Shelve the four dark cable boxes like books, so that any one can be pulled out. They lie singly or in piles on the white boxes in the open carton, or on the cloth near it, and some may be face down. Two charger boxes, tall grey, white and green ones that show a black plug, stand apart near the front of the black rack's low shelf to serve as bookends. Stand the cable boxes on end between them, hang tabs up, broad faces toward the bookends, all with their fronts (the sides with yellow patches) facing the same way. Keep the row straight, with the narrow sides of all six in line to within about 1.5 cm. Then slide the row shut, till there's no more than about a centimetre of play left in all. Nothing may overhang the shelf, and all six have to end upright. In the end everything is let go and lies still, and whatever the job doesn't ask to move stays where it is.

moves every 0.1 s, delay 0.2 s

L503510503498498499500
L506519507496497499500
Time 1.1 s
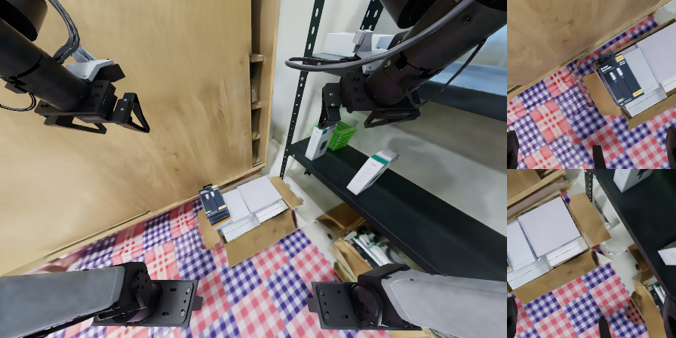C546 R548541320501586551600500499098 L426542323501588547600499499098

L508530511494494498500
L510536514494492498500
L507531511494492498500
L508532511494491498500
L509533513495491498500
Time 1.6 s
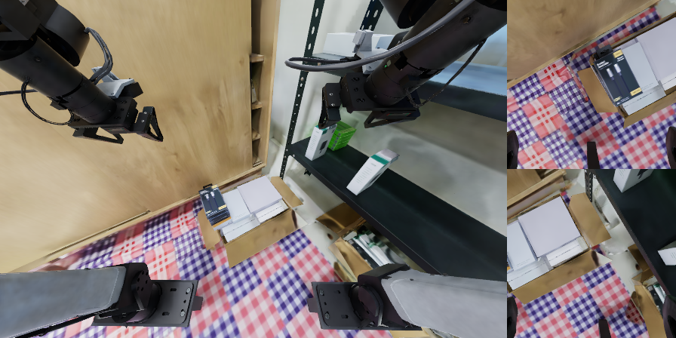C546 R548541320501586551600500499098 L430555327501592539600497504098

L511539514493490497500
L508529509494492498500
L508529509495491498500
L510531511496491498500
L512538512494490498500
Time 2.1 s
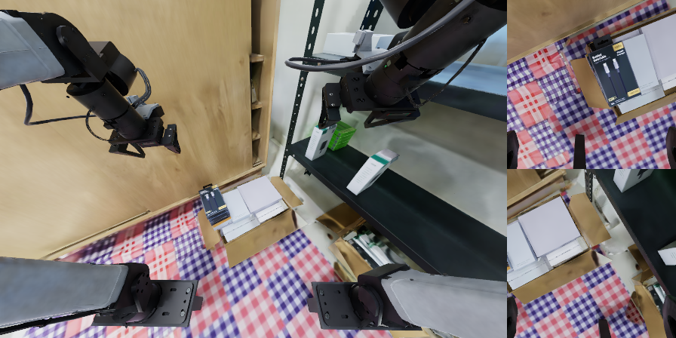C546 R548541320501586551600500499098 L433568331501595531599495513098

L509530508494492498500
L509530507495492499500
L510532509496491499500
L513540509494491499500
L509531506494492499500
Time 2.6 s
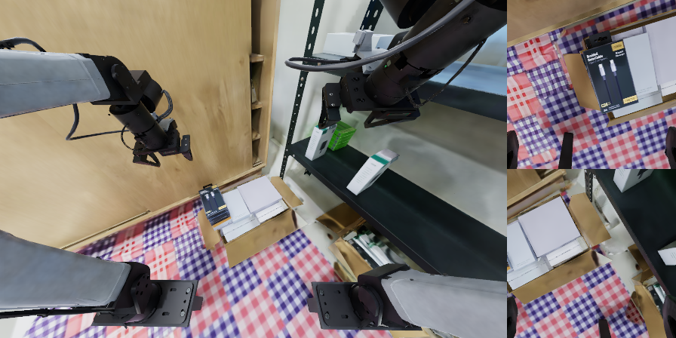C546 R548541320501586551600500499098 L438582335501597524598494521098

L509530504495492499500
L511532506496492499500
L515540505495491499500
L511532502495492499500
L512531500495492499500
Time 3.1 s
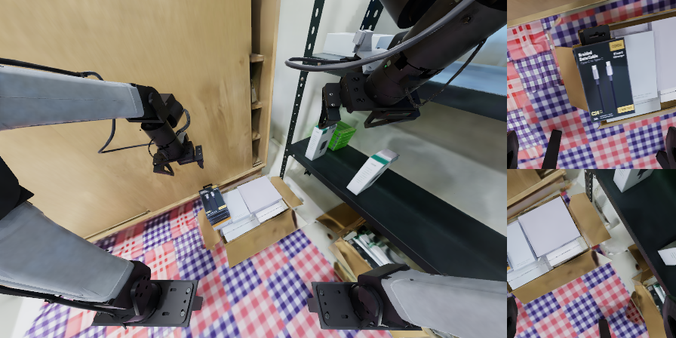C546 R548541320501586551600500499098 L442596337501599516595495529098

L514532502496491499500
L518540501495490499500
L513531498495492500500
L512529498495492500500
L511527500497492500500
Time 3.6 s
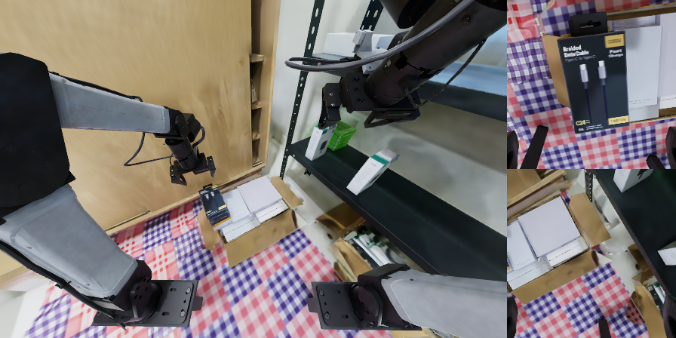C546 R548541320501586551600500499098 L448609337500599510593496538098

L511528499497493500500
L507523496497494500500
L505518498498495500500
L502516496497497500500
L501516494497498500500
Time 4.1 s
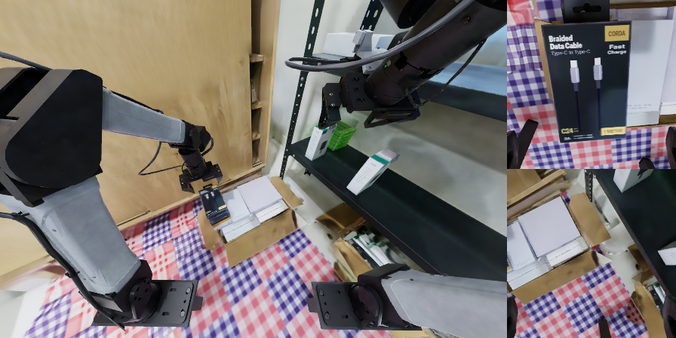C546 R548541320501586551600500499098 L451617337500600507590497543098

L501515492496499501500
L501512493497499500500
L501511494497499500500
L501511494
L501512494497499500500
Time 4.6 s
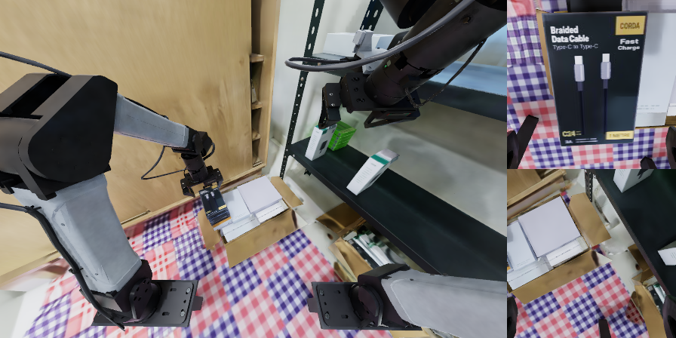C546 R548541320501586551600500499098 L450621335499600503590499544098

L501510494497499500500
L502508496
L502505497
L502505498
L502505498
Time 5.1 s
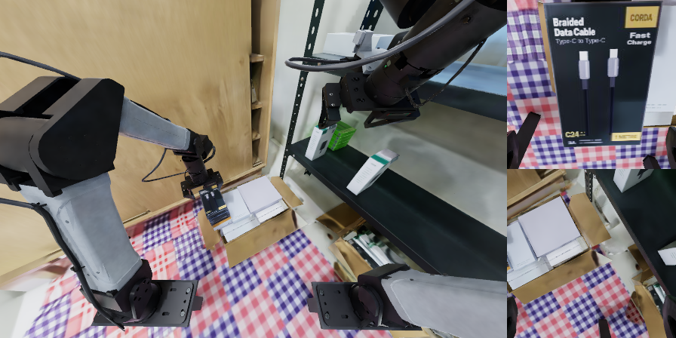C546 R548541320501586551600500499098 L450623333499600500590501544098

L502504498
L502504498
L502504498
L502504498
L502504498
L502504498
L502502499
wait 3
L505510501
L507517502500501500500
L506518499
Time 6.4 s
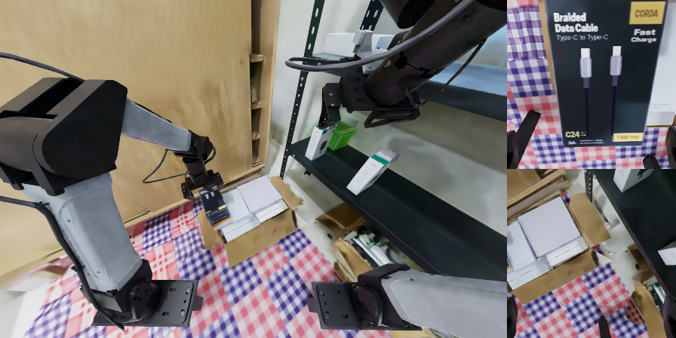C546 R548541320501586551600500499098 L451625334499600501589500545098

L503516498
L502513500
L502513500
L501511499
L501510499
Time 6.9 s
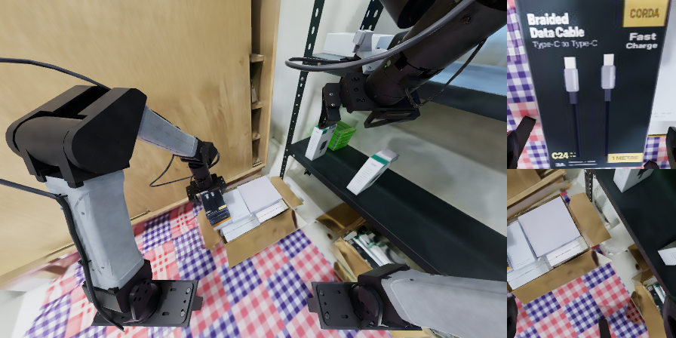C546 R548541320501586551600500499098 L452632334499600500590501544098

L501509500
L501509500
L501509499
L501506499
L501503499
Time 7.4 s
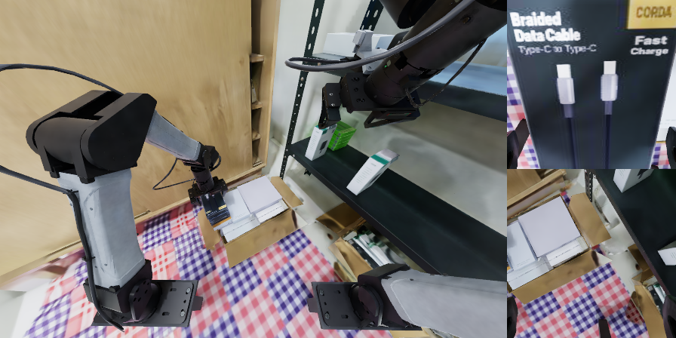C546 R548541320501586551600500499098 L453636334499600500590501544098

hold
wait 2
L500504500
L500507500
L499509499
L499509498
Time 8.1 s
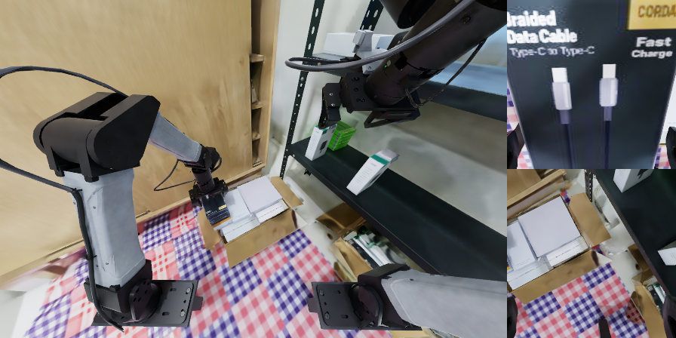C546 R548541320501586551600500499098 L453637334499600500590501544098

L499507499
L500505499
L500503499
hold
L499501499500501500468
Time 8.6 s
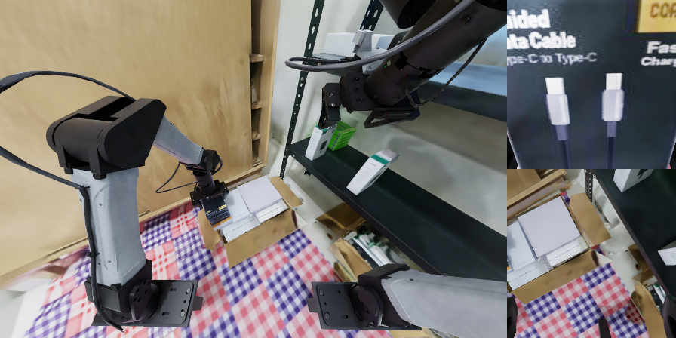C546 R548541320501586551600500499098 L453640334499600500590501544098

L499501500500501500468
L499500499500501500480
L500500499500501500482
L499500499500501500483
L499500499500501500483
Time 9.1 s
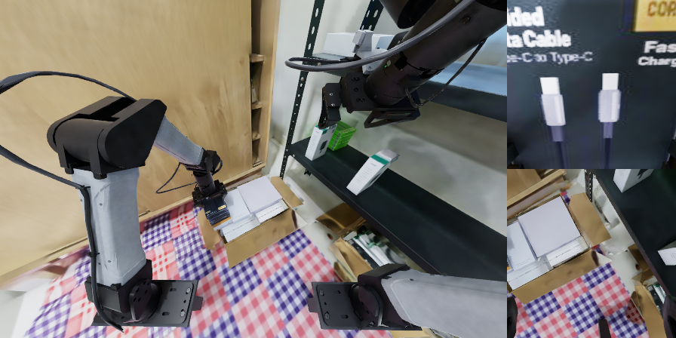C546 R548541320501586551600500499098 L453640334499600500590501544084

L499500499500501500483
R496504503499499502460 L499493499
R491508505498498504460 L499487499
R484515509497497507479 L500472500
R479520511496496509500 L500458502
R473525512494495512500 L506454511506504496490
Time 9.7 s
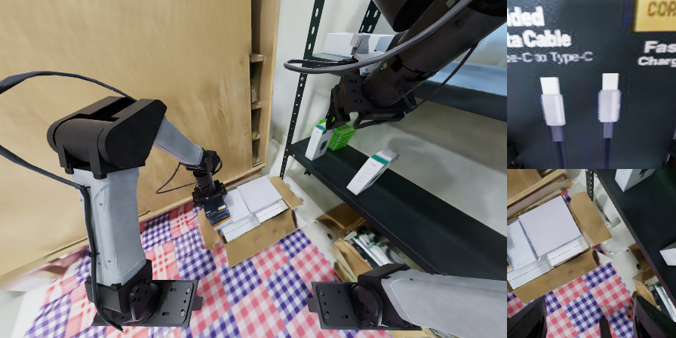C546 R547543322499587550600501501058 L453640332498600497590503544084

R469527513493494514500 L513455522513508491490
R466528514492494516500 L518462522514513487490
R465528513492494517500 L522469517514517485490
R464528512492494517500 L524473513514519483490
R465528511492494517500 L524474509513520483490
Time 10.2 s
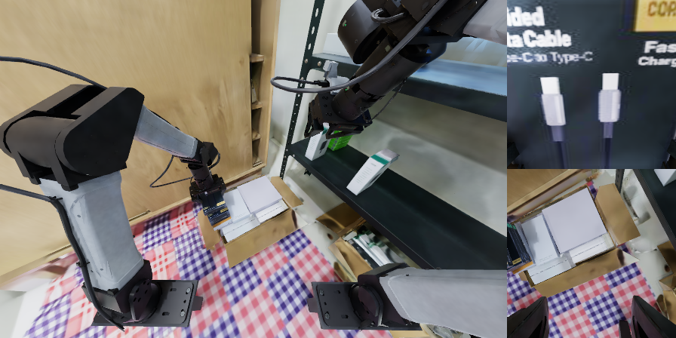C546 R537554329483589543599516507056 L456629334506600504593492537084

R464528511491494518500 L525472509513520483490
R464528510491494518500 L527471510514520482490
R463528510491494518500 L527470510514520481490
R464528508491494518500 L528470509514520481490
R463528508491493518500 L528470509515520481490
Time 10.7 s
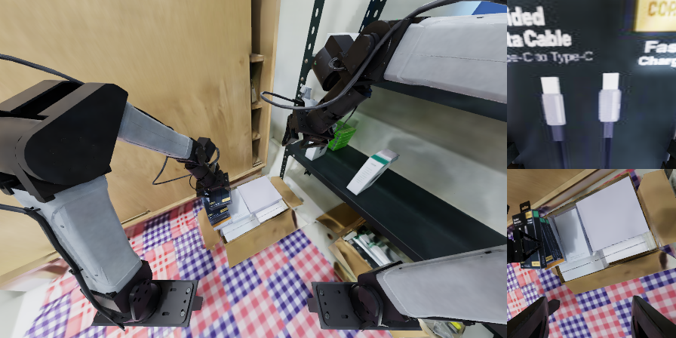C546 R525567336463587533593535512056 L466624337528595513594470514084

R463528507491493518500 L527469509516520481490
R463527506491493518500 L526469507516520481490
R464526504491493518500 L525468507516520481490
R464524503491492518500 L525467506516520481490
R465523503491492518500 L525466507517519481490
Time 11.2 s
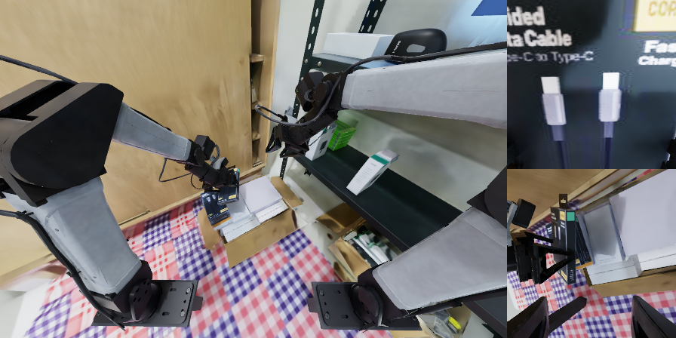C546 R513579342445580524583553514056 L476619339551584517586451488084

R468519500491493516500 L522468505515517482490
R472516498492493515500 L519471504513516484490
R477510496494495512500 L513475503511512487490
R482506496495496509500 L510479504510509490490
R486509493494497505500 L504489501505506494490
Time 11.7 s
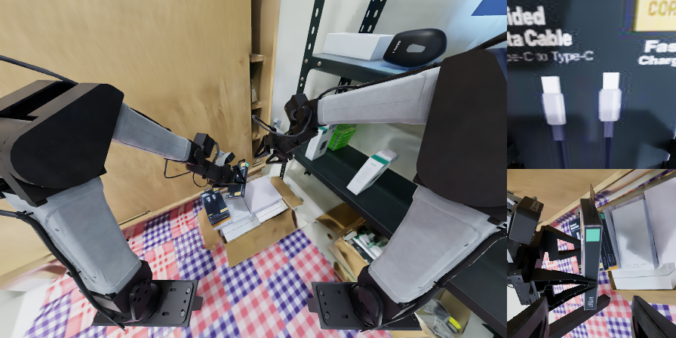C546 R504588345431571514572567515056 L484613340568571517572439466084

R490512492494498503500 L500497497502504497490
R492514492495499501500 L498501495500502498490
R493513492495499501500 L496504494498502499490
R493512494495499500500 L496505494
R494511495496499500500 L496504496499501499490
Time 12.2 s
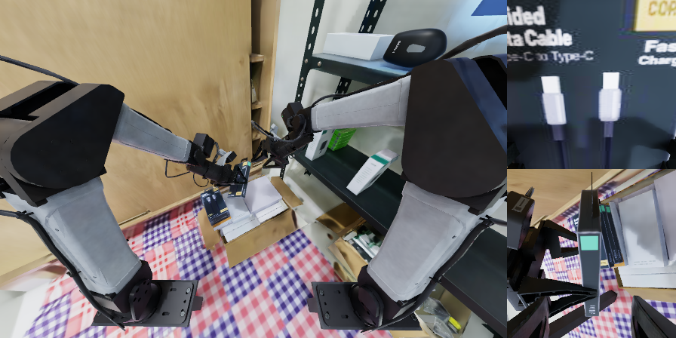C546 R502593343430571510571569512056 L485614339570570515569438463084

R494511495496499500500 L496503496499501499490
R495510495497499500500 L496503497499501499490
R495511494497499500500 L496503497499500500490
R496509495 L496502498
R495506496 L496499500
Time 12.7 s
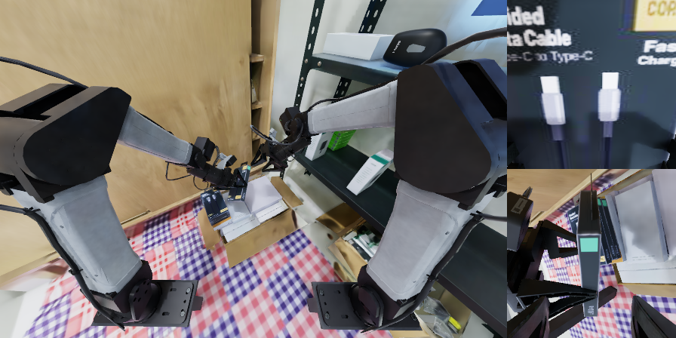C546 R502596342431572507572569510056 L484616337570571512570438465084

R495504497 L497498501
R495503498 L497498502
R495503497 L497498502
R495503497 L497498502
R496503497 L497498502
R496503498 L497498502
R496503498 L497498502
R496503498 L497498502
R496503498 L498498501
R495503498 L499498501
R496502498 L500498500
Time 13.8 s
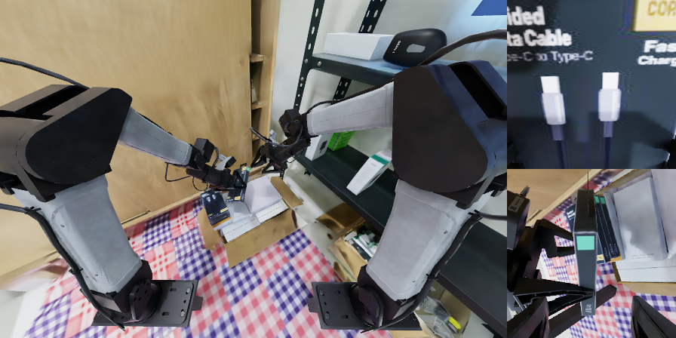C546 R502597342431572507572569510056 L483617337569571513570438465085

R497501498 L500498500
R498500499 L501498500
R498500499 L501498500
R498500499 L501498500
R498500499 L501498500
R498500499 L501498500
R498500499 L501498500
R498500499 L501498500
L501498500
L501498500
L501498500
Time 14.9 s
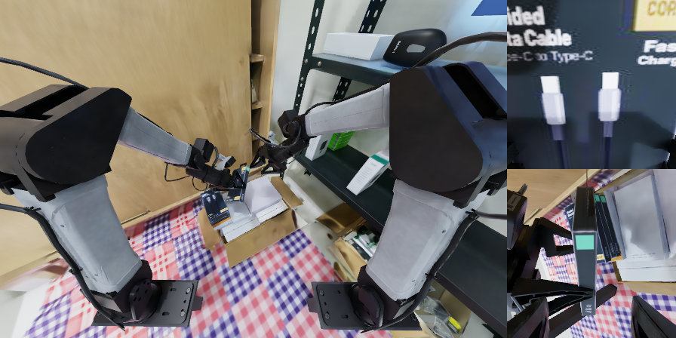C546 R501598342430571506572569510056 L483617337570571512570438465085

L500498500
R492506499
R485512500 L500498500
R478519498498499500500 L500498501
R476523498497499500500 L500498501
R478522499 L500498501
R481520499498500500500
R486515500 L500498501
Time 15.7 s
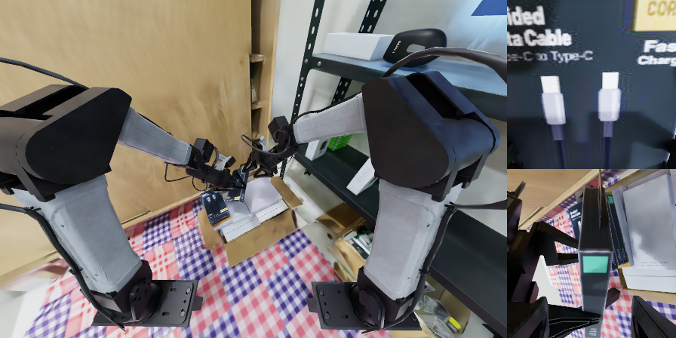C546 R491605341429570504570571512056 L483617337570571512570438465085

R490512501
R495507501 L500498501
R499504502
R500501502 L500498502
R501501502 L500498501
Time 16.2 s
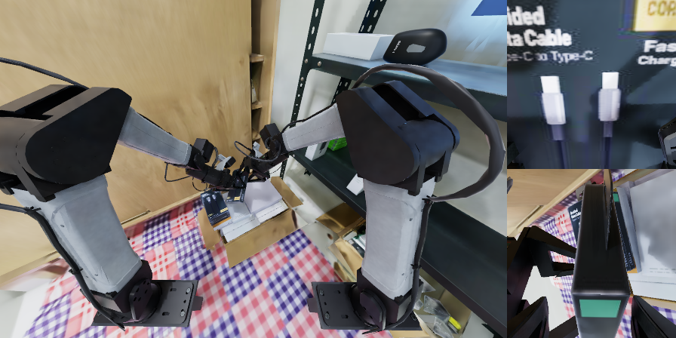C546 R487609341428569503569571511056 L483617337570571512570437465085

R501501502501501499460 L500498501
R501501502501501499460 L500498501
R501502502501501499465 L500498501
R498497500501499501480 L502499501
R499497500500499500481 L502499501
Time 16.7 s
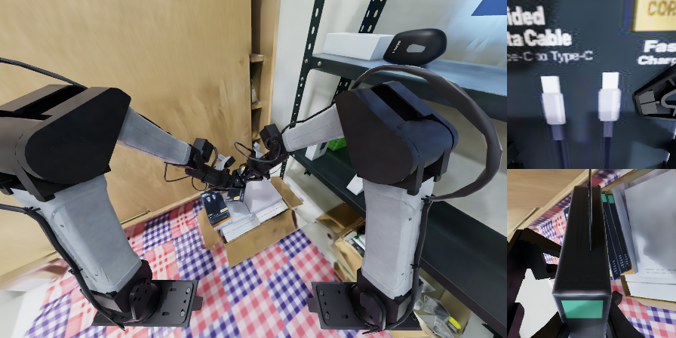C546 R488610341429571504571570510019 L483616337570571512570437465085

R499497500500499500482
R498497501501499501482 L501499501
R498497501 L502499501500501500515
R498497500 L502499500500501500515
R498497500 L502499501500501500511
R498496501500500501484 L501499501
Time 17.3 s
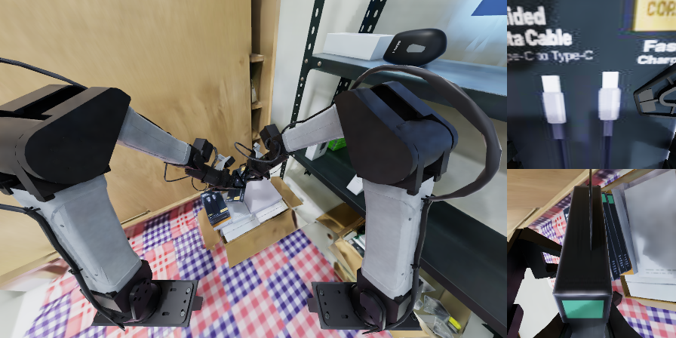C546 R488610341429571504571570510016 L483616337570571512570437465098

R499496501500500501484 L501499502
R499496501501500501484 L501499502
R499496501 L496493502
R499496501 L490488500
R499496501 L481478501
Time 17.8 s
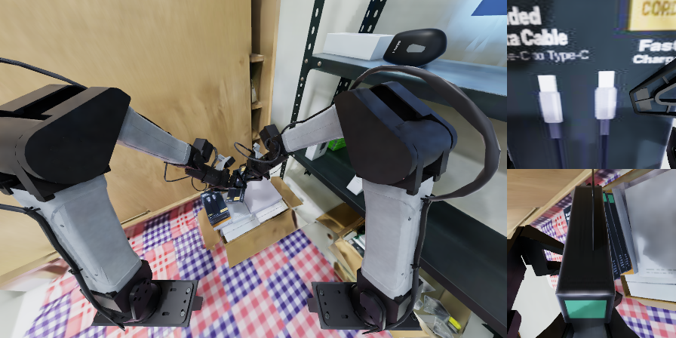C546 R487610341429571504570570510016 L483616336570571511569437466098

R499496501 L474468504505500499500
R503494503501502498490 L477472508505498502500
R506492504502505496490 L482482509504496505500
R512488507505509492490 L487494508500493508500
R517483509507513489490 L486501507497490511500
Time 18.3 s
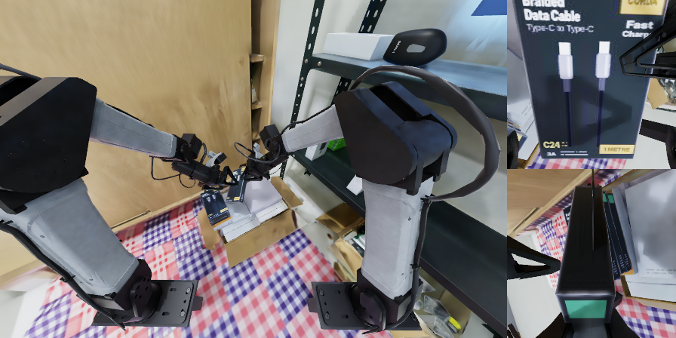C546 R488611341430571504571570509016 L475609335569571511570437468098

R522472514511517486490 L485504508495486512500
R525466518514520485490 L485504509495485513500
R528467518514522483490 L485504508494484514500
R532472517513523482490 L485504508494484514500
R535475517512524481490 L484504508494484514500
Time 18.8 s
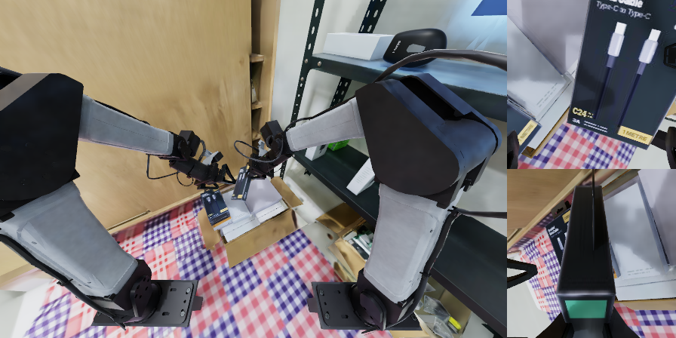C546 R495606344446581523583556500016 L470611336558580515581444484098

R537475517512525481490 L486504507494485514500
R538474517513525481490 L486505507495485515500
R539472516514526482490 L486505507495485515500
R540471515515526482490 L485507506494485515500
R541469514515526482490 L484508506494485515500
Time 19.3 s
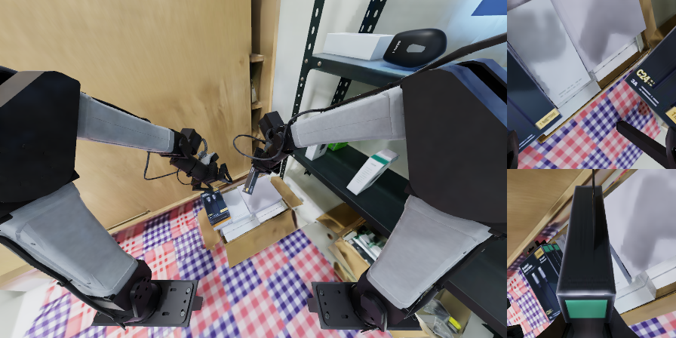C546 R505601347472587541591538482016 L465613337543589516590456502098

R542468513515526481490 L484510506494484515500
R542465513516525481490 L485513504494484515500
R541462514518525482490 L485515503493484516500
R540457515520525482490 L485517502492484516500
R540454515521525482490 L484516503492484516500
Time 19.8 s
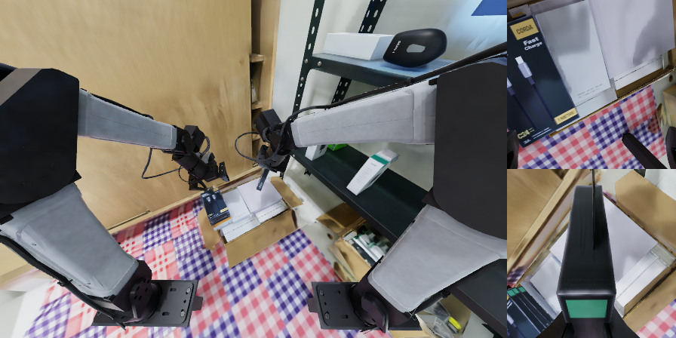C546 R517598348504585553591519462016 L461614338528595516593469520098

R539453515521525482490 L484515502493484516500
R539451516522525482490 L484514502493484516500
R538452515522525482490 L485514502493484516500
R539456514522526482490 L486515502494485515500
R539460513521526482490 L486517501495487514500
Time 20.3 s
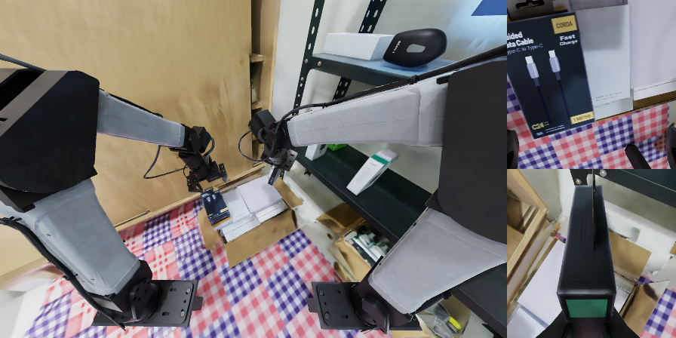C546 R528592350532574559583508445016 L458617338514598511592483536098

R539463512520525481490 L488516500496490511500
R539462511521525481490 L491516500497493509500
R539460512523524481490 L492523492495496509500
R540459512524523480490 L491531484491497509500
R531463510520517485490 L492528484492498508500
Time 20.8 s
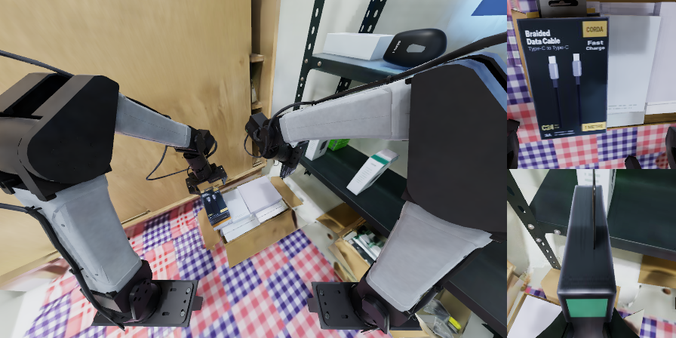C546 R540586352563553556566501425016 L455622337505600506588493546098

R530464510519515486490 L492521487494499507500
R529463510519514486490 L494514492497499506500
R527466510517512487490 L494512494498499506500
R523469509515510489490 L494512494498499506500
R519478507510507491490 L494511493497499506500
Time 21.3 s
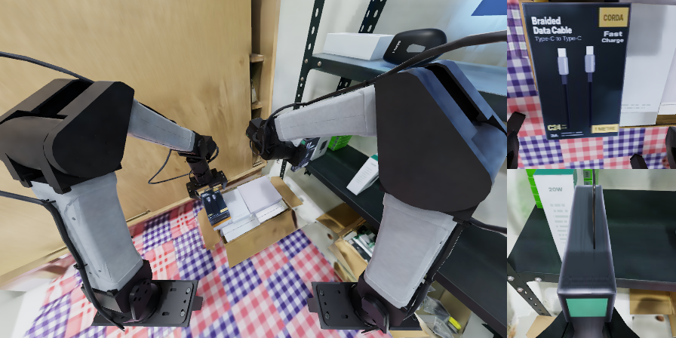C546 R547582353576539552555504417016 L455625335504600502588496547098

R515486506506505492490 L494511493497499506500
R514491504503505492490 L494511494497499506500
R513493503502504493490 L494511494497499506500
R513492504503504494490 L494511494497499506500
R513490504503503494490 L494511494497499506500
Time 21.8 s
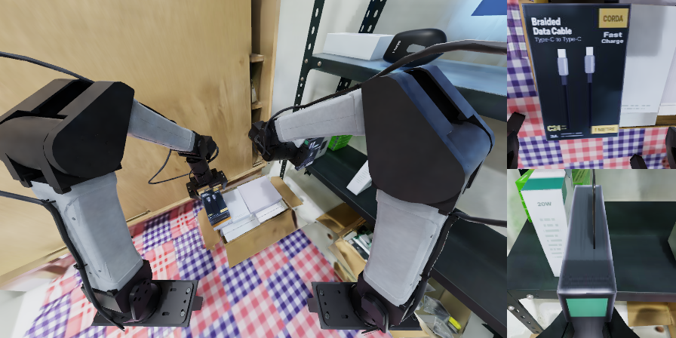C546 R549584354579535550553502415016 L455625335504600502588496547098

R513492503502503494490 L494511494497499506500
R512495502501503494490 L496509495498500505500
R512496501500503494490 L497505496499500503500
R512494501501503494490 L498503497
R512491501502503494490 L498502497
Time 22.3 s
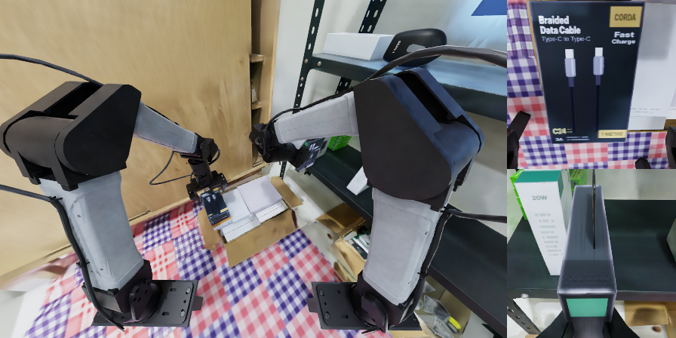C546 R550585354580535549552501415016 L454627334500600500588500547098

R512490502502503495490 L499502498
R511490502503503495490 L499502498
R511489502503503495490 L499502498
R511489501503502495490 L499502498
R511489502503502495490 L499502498
R511488501502503495490 L499502498
R511487501502503495490 L499502499
R511487502503503495490
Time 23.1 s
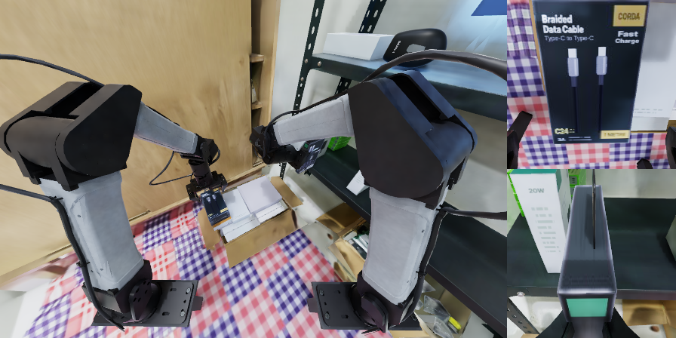C546 R550587354580535549552500415016 L453627334499600500588501547098

R510487504504502495490
R510487503504502495490
R510487502503502495490
R511487502502503495490
R511487502503503495490
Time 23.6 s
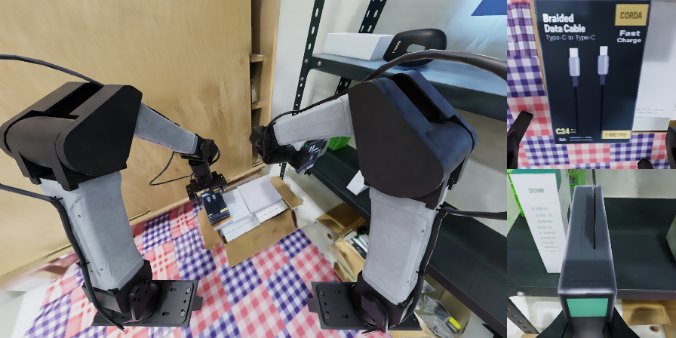C546 R550587354580535549552500415016 L453628334499600500588501547098

R510486503503502495490
R510486503503502495490
R511487502503503495490
R511487502503503495490
R511486502503503495490
R510487503503502495490
R510486503503502495490
R511487502503503495490
R511487502503503495490
R510487502503503495490
R516482503504504493490 L501503499
R521477504505505491490 L501506499
R527475506506506490490 L501510498500501500500
R530474507506506490490 L501513498
R529477509505505490490 L501515497499502500500
R529481509503503491490 L502515497
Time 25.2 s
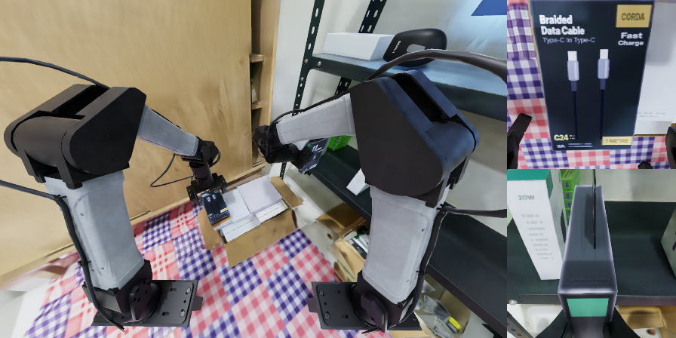C546 R555586355582533546549501413016 L453631334499600501588501547098

R531485511501503491490 L502516498
R534486512498503491490 L502517498
R535486514498502492490 L502517498500503500500
R533489513497502493490 L502515497
R529492509495501493490 L502512498
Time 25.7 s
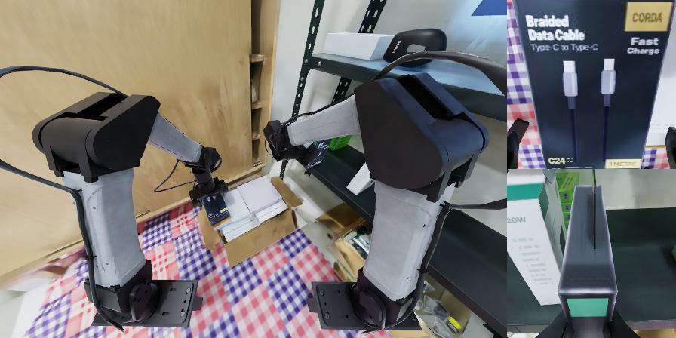C546 R563588362583531547547506412016 L453638333499600501588501547098

R525492507495502494490 L502507499
R523494505495502494490 L502503499
R521494504497502494490 L502500500
R519496503497503495490 L502499500
R518498501496503495490 L502499500
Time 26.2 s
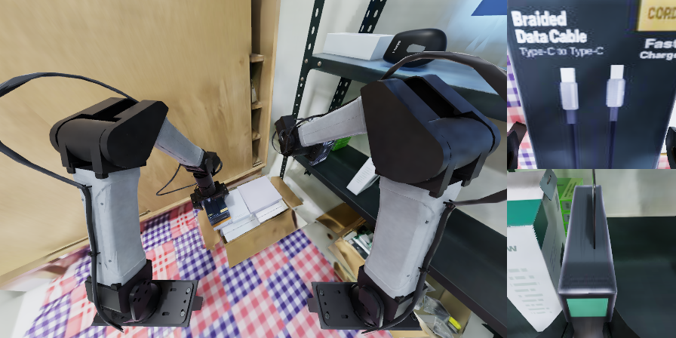C546 R569588367583530548549504413016 L453641333499600500588501547098

R518498502498503495490 L502499500
R518496503499503496490 L502499500
R518497500498504495490 L502500500
R516497498498504496490 L502499500
R513495498499504496490
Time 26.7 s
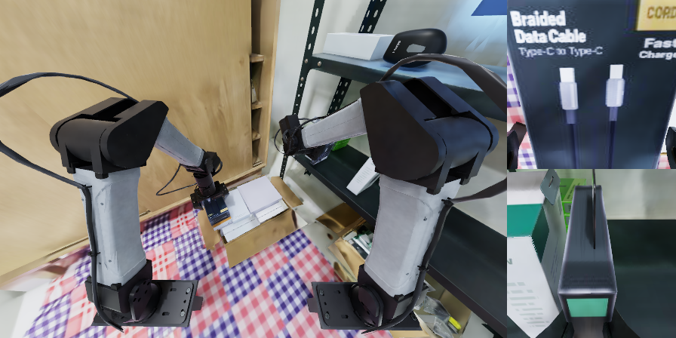C546 R572590369582531548550501413016 L453641333499600500589501546098

R512493497499504496490
R512493497500504496490
R512493497500504496490
R512493497500504496490
R512493497500504496490
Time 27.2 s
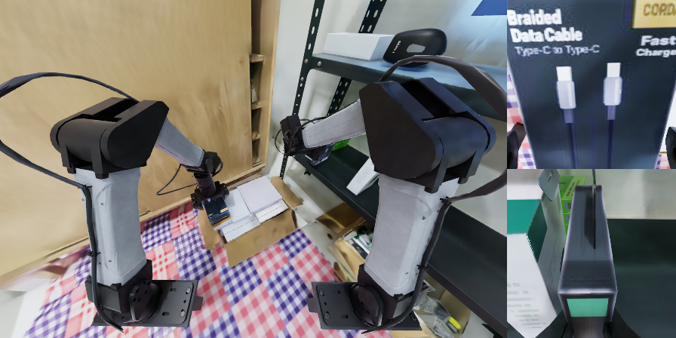C546 R572590369582531548550500414016 L454641333499600500589501545098

R513493496500505496490
R513493496500505496490
R513493496500505496490
R513493496500505496490
R513493496500505496490
R513493496500505496490
R513493496500505496490
R512493496500505496490
R511493497500504496490
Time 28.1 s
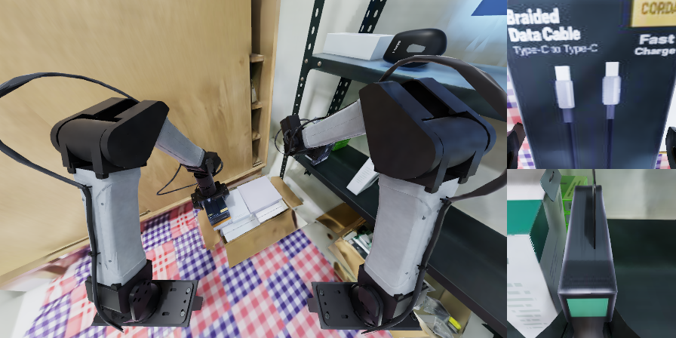C546 R572590369582531548550500413016 L454641333499600500589501545098

R507493498501503497490
R505493498501503497490
R505493498501503497490
R505493499501503497490
R505493499501503497490
R505493499501502497490
R505492499501502497490
R505492499501503497490
R505492498502503497490
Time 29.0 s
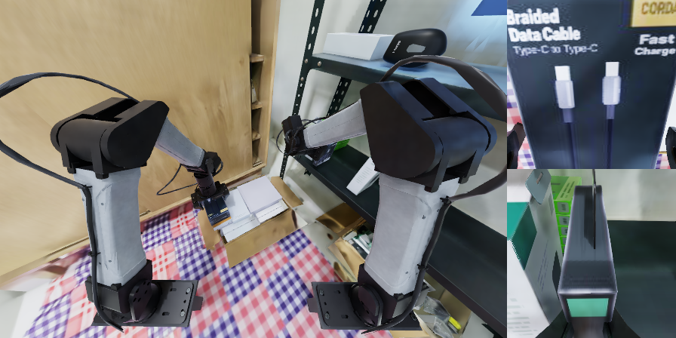C546 R574590369583531546549498413016 L454641333499600500589501545098

R509494501502502498490 L500503500
R513496504 L500507500
R516499505500501499490 L500509500
R515502504497499499490 L500512499
R511505504497499499490 L499513497
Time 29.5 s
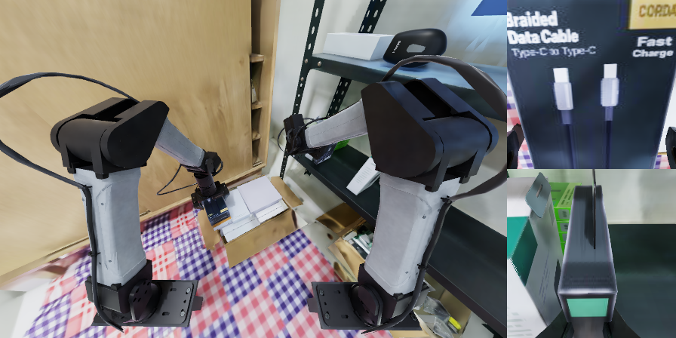C546 R577589370584529546548501412016 L454642334499600502589500545098

R507505503497498499490 L499513496
R504505502 L499510496
R503503500 L499508496
R503502500499500500514 L499507496498500500468
R503501500500501500514 L499507497498500500468
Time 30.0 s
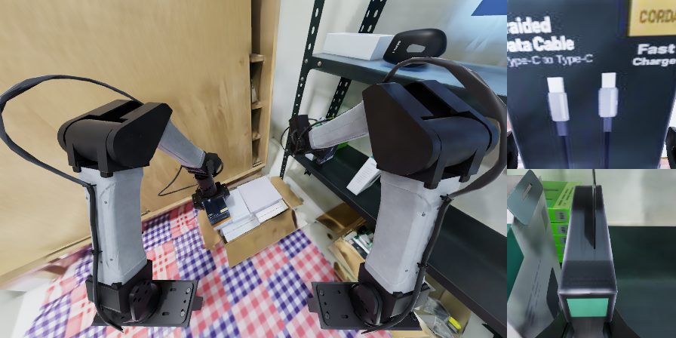C546 R578591371583530547549499413016 L454643334499600502589500545098

R503500500500501500512 L499507497498500500483
R503500500 L499507497498500500484
R502499500 L500507497498500500484
R502499500 L500507497
R498498498 L499500497
